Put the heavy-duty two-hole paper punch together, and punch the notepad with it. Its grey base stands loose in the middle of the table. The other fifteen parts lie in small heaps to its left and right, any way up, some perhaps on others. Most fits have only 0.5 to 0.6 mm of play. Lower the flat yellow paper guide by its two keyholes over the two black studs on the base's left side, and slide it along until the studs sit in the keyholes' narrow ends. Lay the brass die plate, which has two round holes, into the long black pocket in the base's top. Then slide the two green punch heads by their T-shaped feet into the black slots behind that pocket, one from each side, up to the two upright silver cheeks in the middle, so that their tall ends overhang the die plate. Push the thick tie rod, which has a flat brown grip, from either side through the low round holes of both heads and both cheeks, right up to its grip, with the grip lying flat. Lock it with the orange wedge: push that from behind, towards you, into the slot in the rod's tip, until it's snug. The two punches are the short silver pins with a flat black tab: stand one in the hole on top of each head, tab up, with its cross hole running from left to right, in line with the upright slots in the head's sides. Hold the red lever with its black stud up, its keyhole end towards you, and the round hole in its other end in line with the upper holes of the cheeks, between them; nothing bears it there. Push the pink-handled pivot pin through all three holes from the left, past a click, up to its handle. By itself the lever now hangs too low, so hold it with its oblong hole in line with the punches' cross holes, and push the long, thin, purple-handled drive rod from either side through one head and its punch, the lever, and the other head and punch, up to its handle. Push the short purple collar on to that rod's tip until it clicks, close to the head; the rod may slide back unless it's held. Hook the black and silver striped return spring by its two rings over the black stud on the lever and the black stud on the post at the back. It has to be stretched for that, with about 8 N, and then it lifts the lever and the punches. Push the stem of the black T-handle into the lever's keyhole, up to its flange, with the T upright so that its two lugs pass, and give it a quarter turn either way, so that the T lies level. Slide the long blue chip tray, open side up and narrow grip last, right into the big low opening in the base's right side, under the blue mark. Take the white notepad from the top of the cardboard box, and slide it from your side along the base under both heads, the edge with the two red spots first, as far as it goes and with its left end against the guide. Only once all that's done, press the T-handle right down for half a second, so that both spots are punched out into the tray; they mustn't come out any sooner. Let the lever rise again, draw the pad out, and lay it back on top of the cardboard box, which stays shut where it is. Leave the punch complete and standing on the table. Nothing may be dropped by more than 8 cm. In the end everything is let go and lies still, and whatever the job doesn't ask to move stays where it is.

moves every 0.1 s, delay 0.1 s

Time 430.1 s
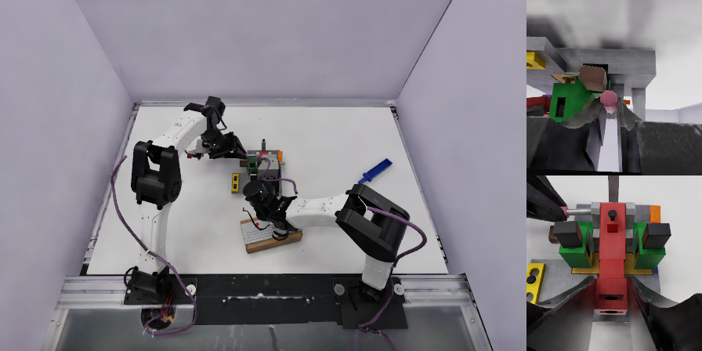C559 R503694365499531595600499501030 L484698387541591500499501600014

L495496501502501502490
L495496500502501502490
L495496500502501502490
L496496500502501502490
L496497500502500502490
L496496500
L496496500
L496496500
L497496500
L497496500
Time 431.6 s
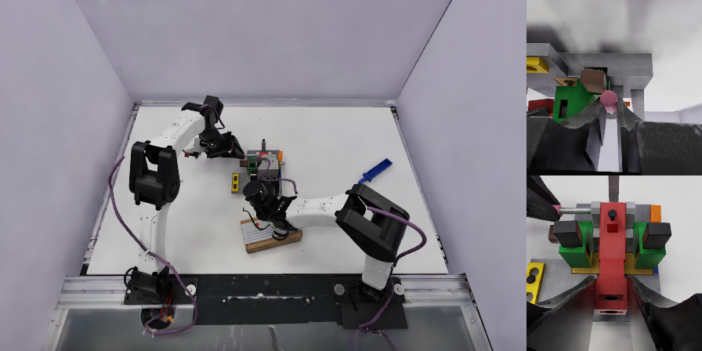C559 R503695365499531595600499501030 L482698387539592501500499600014

L509498499
L509498499499500500490
L509498499
L509498499
L510498499
L509498499
L508499501
L509499501500500499490
L510500501
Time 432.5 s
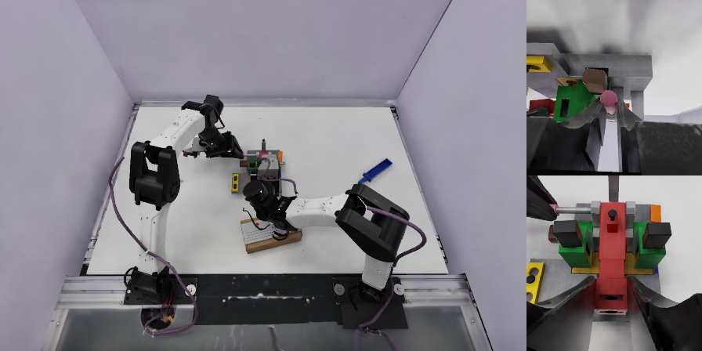C559 R503695365499531595600499501030 L481697386536593501499500600014

L509500501
L510501502
L509501502
L509501501500501498490
L509501501
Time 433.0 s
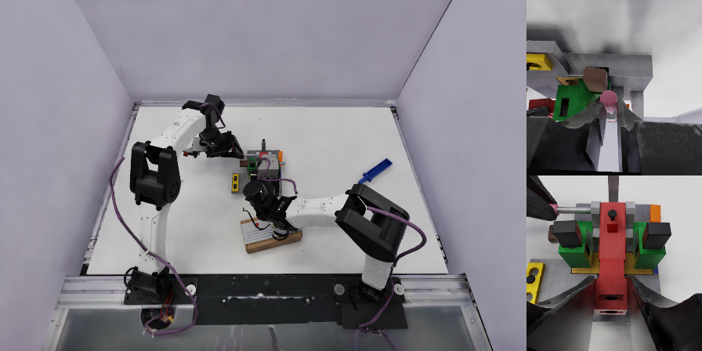C559 R503695365499531595600499501030 L481697386535594501498500600014

L509501501
L509501501
L509501501
L508501501500501498490
L507501501
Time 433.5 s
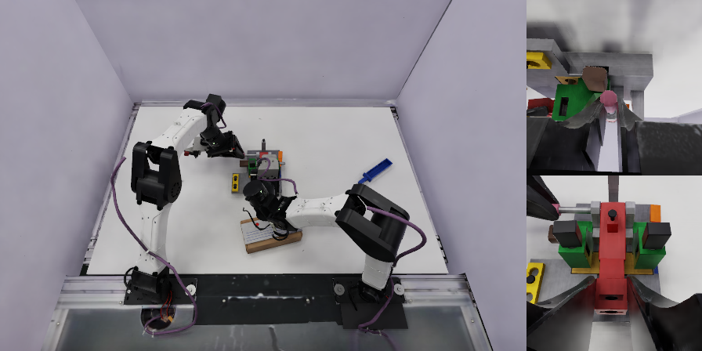C559 R503695365499531595600499501030 L482697386534594500498500600014

L506501500
L500500500500500500490
L495500500
L495500499
L497500499
